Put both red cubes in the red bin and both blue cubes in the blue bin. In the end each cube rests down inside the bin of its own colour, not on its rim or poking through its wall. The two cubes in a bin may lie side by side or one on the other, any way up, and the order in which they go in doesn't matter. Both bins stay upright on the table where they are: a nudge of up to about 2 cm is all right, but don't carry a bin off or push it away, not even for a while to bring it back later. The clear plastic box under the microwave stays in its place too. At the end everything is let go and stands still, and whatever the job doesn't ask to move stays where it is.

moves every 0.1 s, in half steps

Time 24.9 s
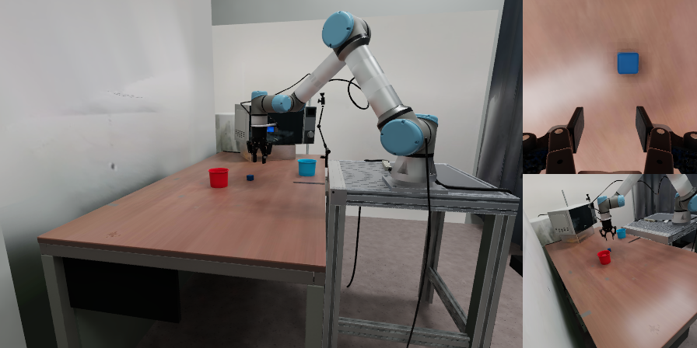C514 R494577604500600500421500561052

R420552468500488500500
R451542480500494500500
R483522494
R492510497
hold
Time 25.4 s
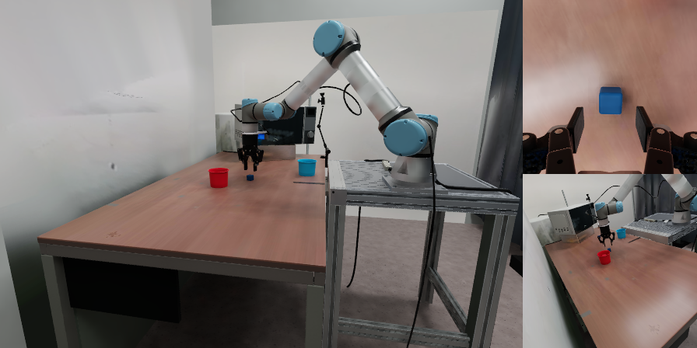C514 R486584601500600500418500557052

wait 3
R500512500
R500526500
R500540500
R501546499
R501540499
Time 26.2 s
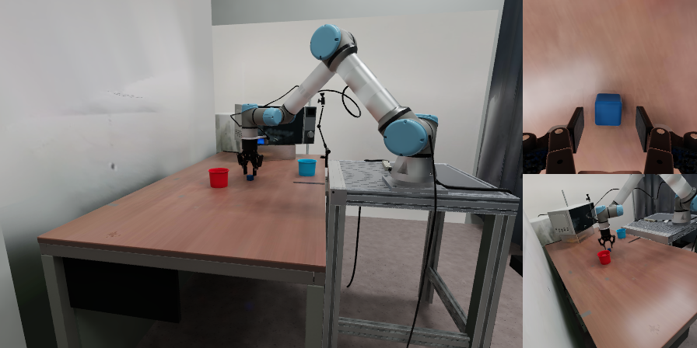C514 R485590601500600500418500557052

R501534499
R501518499500500500460
R503506497500500500460
R503498497500500500460
R501498499500500500462
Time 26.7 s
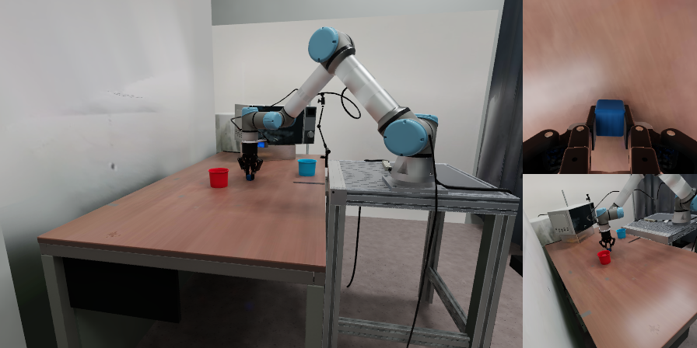C514 R485593601500600500418500557026

R500498500500500500473
R500498500500500500473
R500484500500500500473
R500472500
R513448505
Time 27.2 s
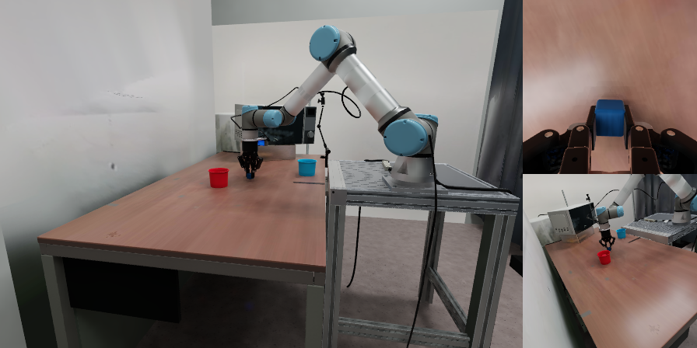C514 R486590600500600500418500557026

R524436511
R560428526
R585434535
R613444547
R620452549
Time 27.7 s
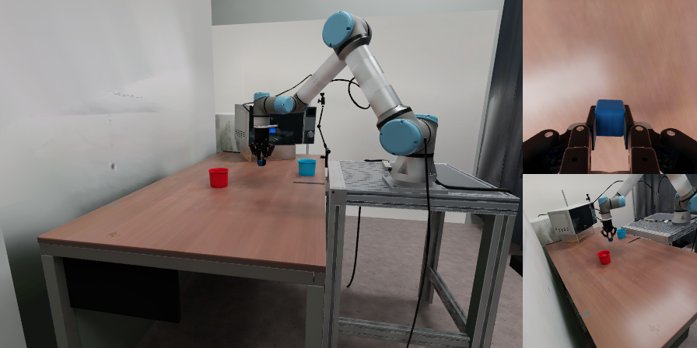C514 R502576607500600500418500557026

R629464552
R629468552
R631476555
R631480555
R631486555
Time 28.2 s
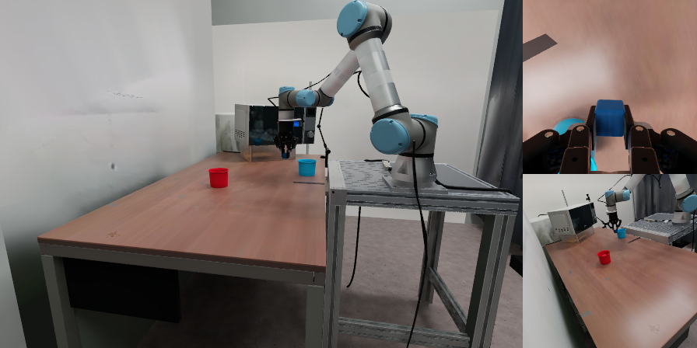C514 R531569619500600500418500557026

R631490552
R622498550
R612504546
R577512532
R550516518
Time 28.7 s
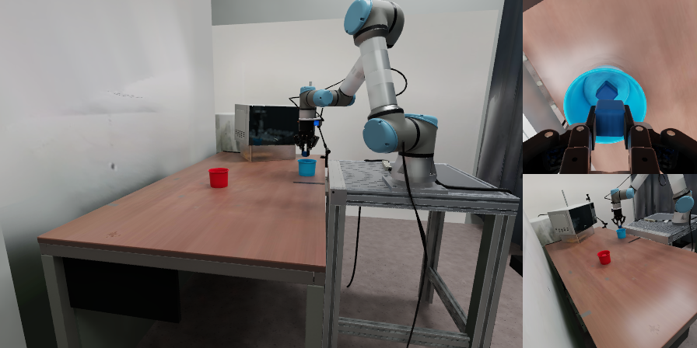C514 R555570629500600500418500557026

R518512508
R511508503
R503502500
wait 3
R500514500
R500524500
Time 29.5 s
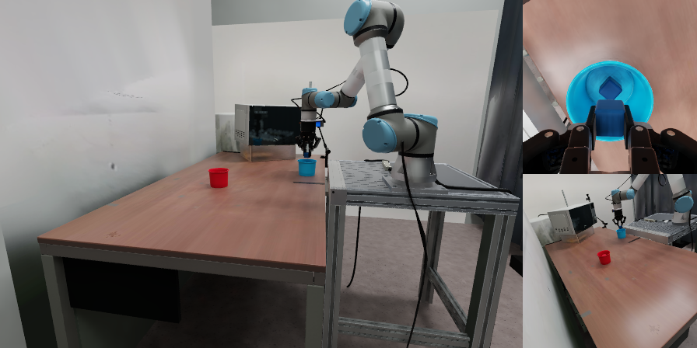C514 R557572629500600500418500557026

R500544500
R500552500
R500552500
R500542500
R501530499
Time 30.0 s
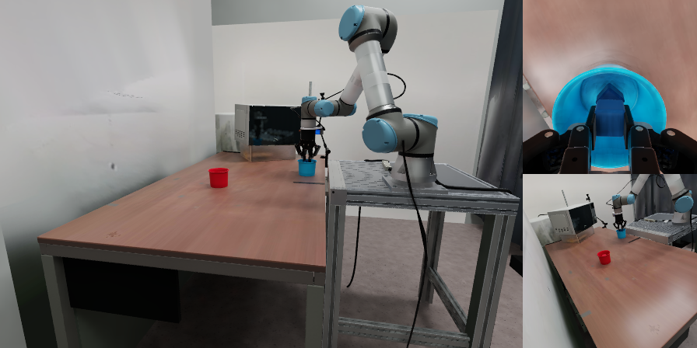C514 R557581630500600500418500557026

R501522499
R500512500500500500514
R500506500500500500508
R500502500500500500508
hold
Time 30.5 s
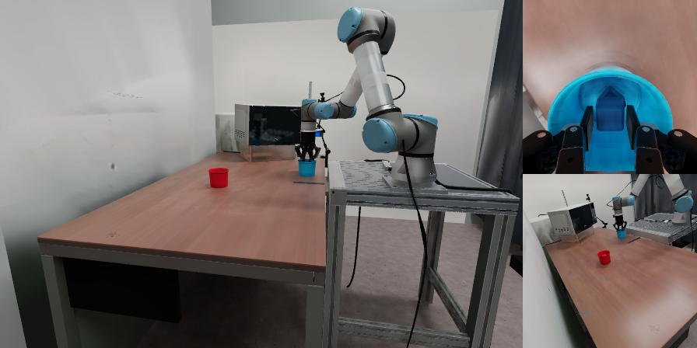C514 R557584629500600500418500557034

hold
hold
hold
R500484500
R500468500
R500422500
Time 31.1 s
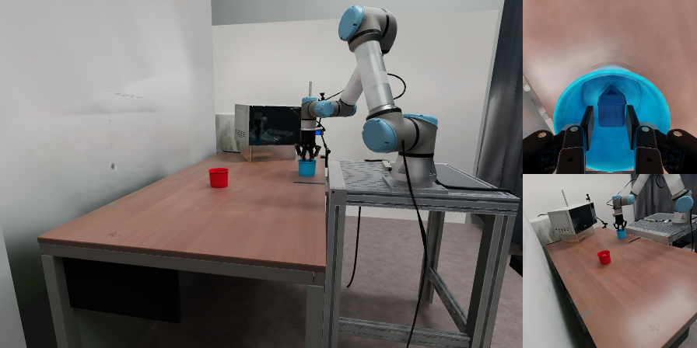C514 R557580629500600500418500557034

R500388503
R498362504500500500540
R498362504500500500540
R499396501500500500540
R499428501501500501540
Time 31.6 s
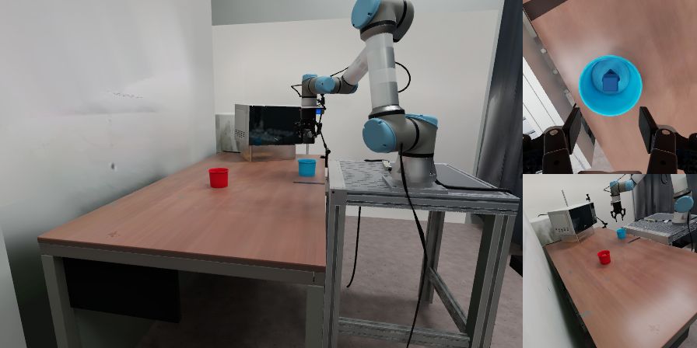C514 R557554629500600500418500557064

R500470500500500500529
R500484503500500500517
R501496501500500500505
hold
hold
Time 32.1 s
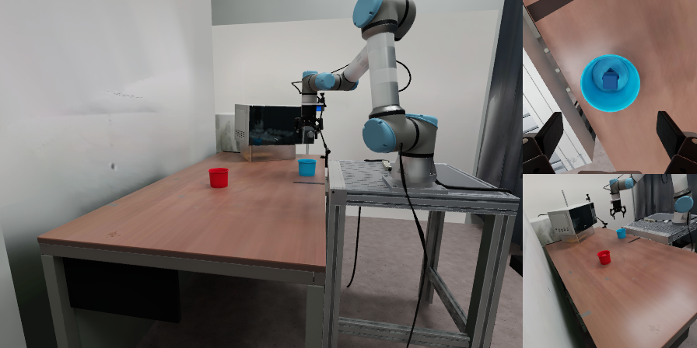C514 R557551629500600500418500557087

hold
hold
hold
hold
hold
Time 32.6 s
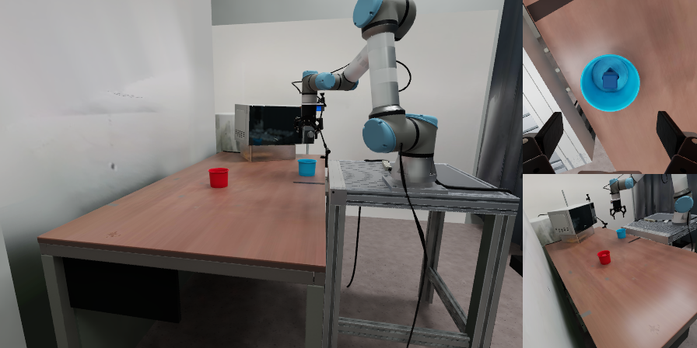C514 R557551630500600500418500557087

hold
hold
hold
hold
hold
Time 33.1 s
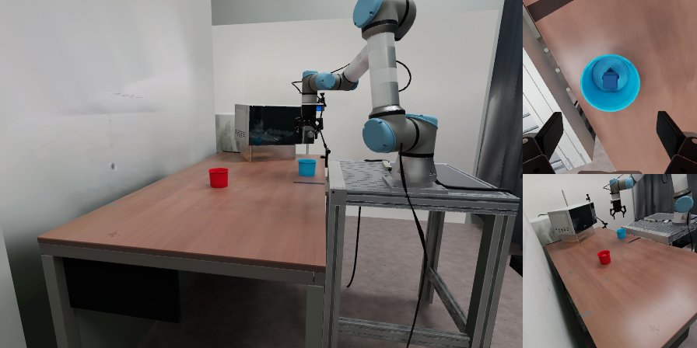C514 R557551629500600500418500557087

done
